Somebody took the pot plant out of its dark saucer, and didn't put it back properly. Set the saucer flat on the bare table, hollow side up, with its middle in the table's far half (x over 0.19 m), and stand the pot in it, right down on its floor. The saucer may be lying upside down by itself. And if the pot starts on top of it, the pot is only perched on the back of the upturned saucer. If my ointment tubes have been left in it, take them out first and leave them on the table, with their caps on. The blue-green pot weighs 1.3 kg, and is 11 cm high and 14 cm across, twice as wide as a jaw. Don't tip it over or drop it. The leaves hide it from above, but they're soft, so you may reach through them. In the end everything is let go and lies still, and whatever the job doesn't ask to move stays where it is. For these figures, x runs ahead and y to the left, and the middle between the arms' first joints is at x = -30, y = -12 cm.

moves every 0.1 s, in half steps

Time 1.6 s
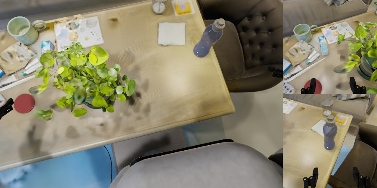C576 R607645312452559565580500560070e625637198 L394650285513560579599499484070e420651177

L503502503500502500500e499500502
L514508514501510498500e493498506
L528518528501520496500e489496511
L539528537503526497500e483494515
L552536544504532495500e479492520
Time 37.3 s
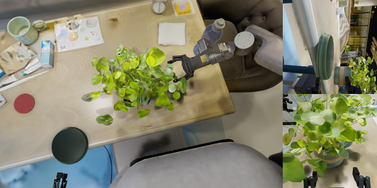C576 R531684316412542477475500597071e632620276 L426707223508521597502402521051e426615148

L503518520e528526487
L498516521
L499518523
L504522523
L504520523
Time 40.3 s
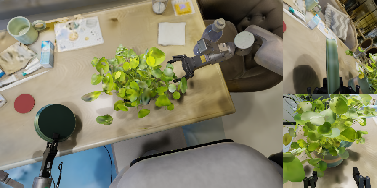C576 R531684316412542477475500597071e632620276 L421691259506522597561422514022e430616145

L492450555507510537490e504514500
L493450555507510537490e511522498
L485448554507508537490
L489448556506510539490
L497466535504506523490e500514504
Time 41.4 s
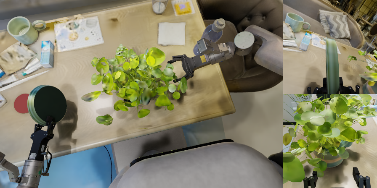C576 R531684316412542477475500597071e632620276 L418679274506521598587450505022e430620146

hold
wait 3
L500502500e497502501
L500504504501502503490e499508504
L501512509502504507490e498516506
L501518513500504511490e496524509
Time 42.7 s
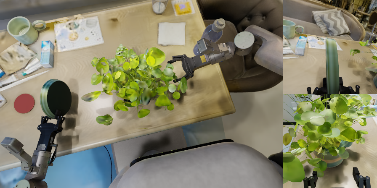C576 R531684316412542477475500597071e632620276 L422686282511519598596472495022e429632152

L520528548508512529490e491554535
L526526555509514531490e490554541
L530526561510514534490e488554547
L537520566513516537490e486554552
L542518568514520540490e486550559
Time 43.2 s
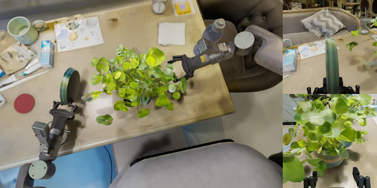C576 R531684316412542477475500597071e632620276 L431693296519515597598506480022e426646163

L545512571514522540490e484548564
L549508573518522541490e484544569
L553504574519524544490e482540573
L556504571519526544490e481534576
L557500569520528547490e480526578
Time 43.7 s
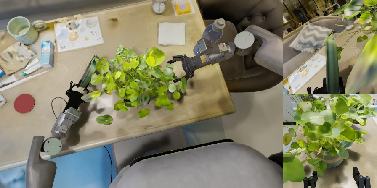C576 R531684316412542477475500597071e632620276 L446696313536511593579548463022e422655181

L556500565522528547490e480520578
L555498562522528547490e480514578
L551502556520530547490e480508578
L544500552521530545490e481502576
L538504547521528545490e482498573
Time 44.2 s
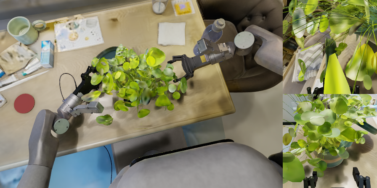C576 R531684316412542477475500597071e632620276 L460697327556514582539583459022e418658199

L531506542521526545490e484492569
L524508537517526543490e484488563
L516510532514524540490e485486556
L508508529514522536490e487484551
L503510525512518535490e487484544
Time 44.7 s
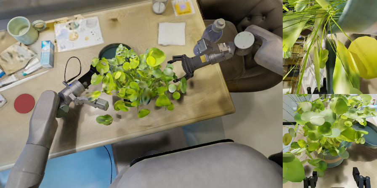C576 R531684316412542477475500597071e632620276 L466700334566525570497595469022e415656214

L498508523512516530490e489484539
L493506517510514525490e491484533
L490508513505510519490e492486525
L491504512503506514490e495490517
L493504508503504510490e496494509
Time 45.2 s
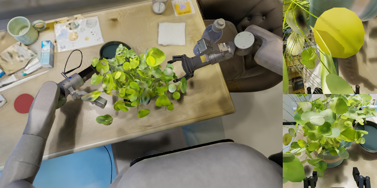C576 R531684316412542477475500597071e632620276 L466702338568534565476594476022e413653221

L495502502e499496504
L496502500
hold
hold
L496502500
hold
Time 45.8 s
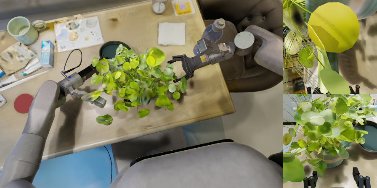C576 R531684316412542477475500597071e632620276 L465702338568534565475594477022e413653221

hold
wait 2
L500512500
L500524500
L503522499
L504510500498500499540
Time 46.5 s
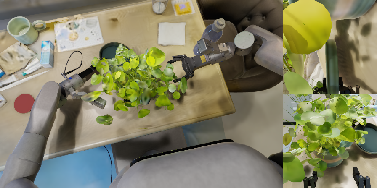C576 R531684316412542477475500597071e632620276 L465705338568535565475594476025e414653222

L504502501501500498540
L502500501501500498540
L503502499498500499523
L503502499500500500509
hold
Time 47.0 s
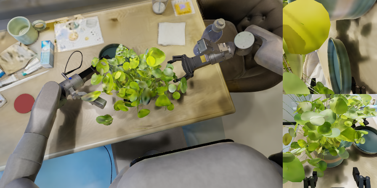C576 R531684316412542477475500597071e632620276 L465705338568534565475594477069e414653222

hold
hold
hold
L504504501487500512500
L505510504475500525500
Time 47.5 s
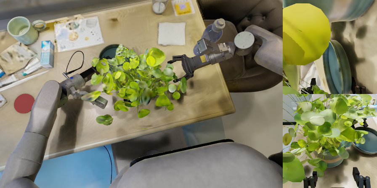C576 R531684316412542477475500597071e632620276 L465708337566540563472592471070e414653222

L502498505476502527500
L497500501476502527500
L488496493483500521500
L481492488490500513500
L477498482492500510500
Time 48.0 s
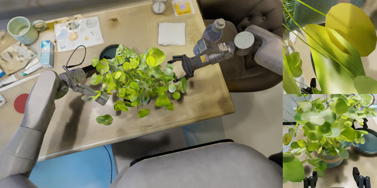C576 R531684316412542477475500597071e632620276 L463708336555564553454576455070e411649225

L467476479492490493500
L456452474492482477500
L441448470490478475500
L443450469490478475500
L465472480495488485500
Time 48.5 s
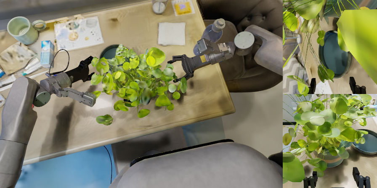C576 R531684316412542477475500597071e632620276 L453697329559557557477579443070e405644216

L484496492
hold
hold
hold
L501500498497496497500e501504496
L505506491489488489500e509514488
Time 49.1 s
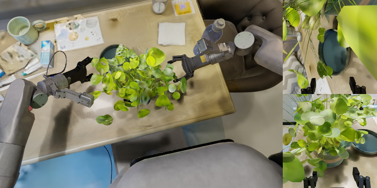C576 R531684316412542477475500597071e632620276 L452697328559557557481578441070e405644213

L516514481479480477500e518528477
L525524464469472464500e527540463
L527530446459468456500e533544448
L529532425451466451500e540544436
L529526410448468446500e544540427
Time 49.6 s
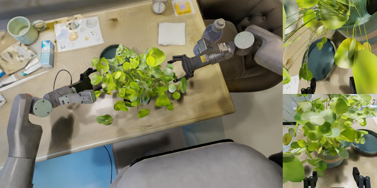C576 R531684316412542477475500597071e632620276 L459703316565554554526551418070e412653202

L530514400449472444500e546532421
L524504400450478446500e544524425
L520494411459484452500e539514434
L512488432470486462500e530506445
L507492455483492478500e520502465
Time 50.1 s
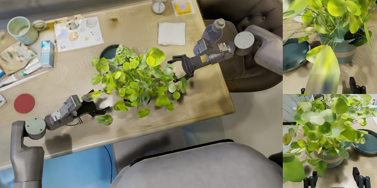C576 R531684316412542477475500597071e632620276 L464702295577543547551504414070e421658187

L503496482494498493500e508500484
L501498496
hold
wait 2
R493508495499500497500 L509498504
R484516492500500496500 L519496507497502503500
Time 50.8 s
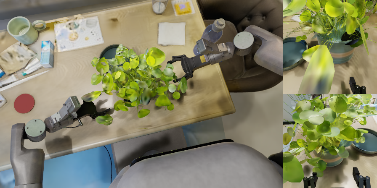C576 R530686316413543478475500597071e632620276 L465702293577543546551500414070e422658186

R479518488502500494500 L526494510496502505500
R480518486 L526490510500502504500e482490512
R480520486500500496500 L526492510500504504500e480488514
R480522486500500494500 L523496507498506506500
R481516488 L521494508499504504500
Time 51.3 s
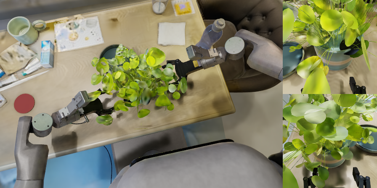C576 R525691314415547479476500597071e630622278 L471700295577547543549500413070e419657189

R481516488501498498500 L521494508499502504500
R481520488500500496500 L522494509498502506500
R479520488500500494500 L526492510
R480518486 L525490512499502504500
R478518485501498496500 L526492510499504504500e492500521
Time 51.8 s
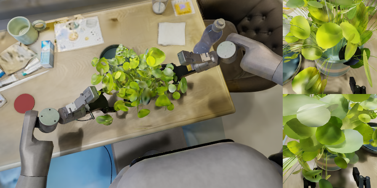C576 R521695312417551479476500597071e628624279 L477699298576551541548500412070e419658192

R479520488500500494500 L527490513499504504500e491500522
R481516488 L521496508
R479506488500498500500 L522496509501502503500
R475502486 L526498510
R473498485500496500500 L528496511500504500500
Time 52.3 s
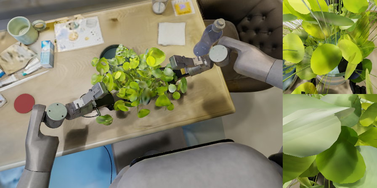C576 R516698309418553479475500597071e626626280 L482698299575553539546500411070e419659196

R483498489 L517496507
R485490490499496502500 L511492504501502498500
R482484486500496506500 L514488503501502496500
R479480483500496506500 L516484502504502495500
R476474480499494508500 L517480505504502495500
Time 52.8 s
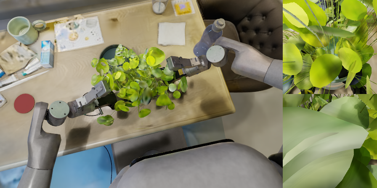C576 R514698308418553478475500597071e625626281 L485697300576553538545500411071e420660198

R476466478497492507500 L516470502504502495500
R476458478497492507500 L518462503504502495500
R472448483499494508500 L512452509506504496500
R468444490499494508500 L507446516506504496500
R470454488501492509500 L509456514506502496500
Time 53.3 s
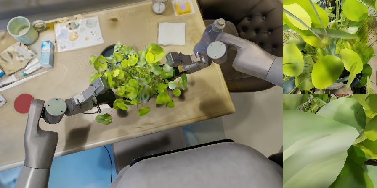C576 R513692310418553478475500597071e625625282 L484692301576553537545499411071e419659199

R475468482499492508500 L514472508506502496500
R477476476499492508500 L516480502504504495500
R477476476499492508500 L516480502504504495500
R477478476499492508500 L516482502504502495500
R477478476499492508500 L516482502505502493500
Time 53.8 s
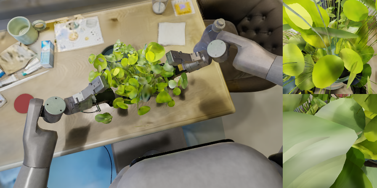C576 R513692310418553478474500597071e625624282 L484692302576553538544500410071e419659200

R477478476497492507500 L516482502505502493500
R477478476497494507500 L516482502504502495500
R477478476500494506500 L516482502504502495500
R477478476500494506500 L516482502504502495500
R477476476499492508500 L516482502504502495500
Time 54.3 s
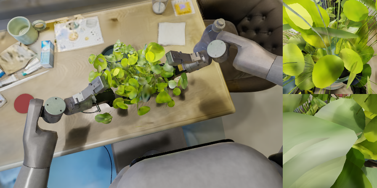C576 R513692310418553478475500597071e625624282 L484692302576553538545499410071e419659200

R470470484499492508500 L511474511504502495500
R464464493499492508500 L505468519504502495500
R454452508499492508500 L493456534506504496500
R446444518499492508500 L487448544506504496500
R440436528499492508500 L481442555506502496500
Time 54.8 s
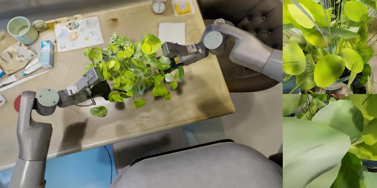C576 R508687316418553478474501597071e621624285 L479686308576553537544500410071e417658206

R439434530499492508500 L478442556504502495500e476476555
R445452519501494509500 L486458546504502495500e476476544
R450470506501494509500 L491478533505502498500
R457482500499492508500 L498490527504502495500
R457482500499492508500 L500490528504502495500
